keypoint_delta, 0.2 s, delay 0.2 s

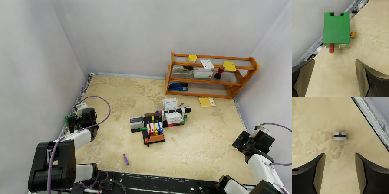R 534 761 261, 46 71 54, 76 0 -65, 55. L -386 754 373, -75 46 48, 66 41 63, 77. Camera 819, 1 79 62, 100 -2 0

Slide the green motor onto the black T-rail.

R500500500505499498498499503 L488506510505499506498497500
